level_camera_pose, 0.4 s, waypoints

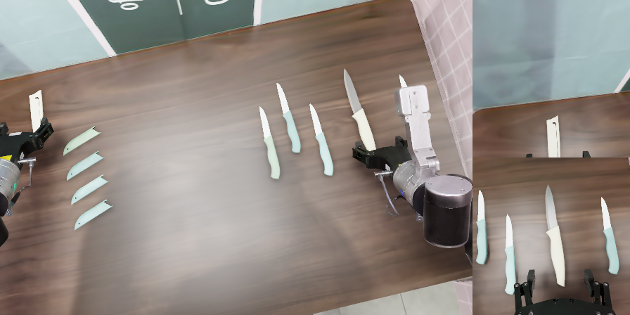R 264 874 162, -8 85 52, 99 0 14, 68. L -392 872 196, -10 70 70, 99 0 13, 69. Camera 951, 0 99 16, 100 0 0
R566719290492585552599500514068 L402718299490570570599500513069

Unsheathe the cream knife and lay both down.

done
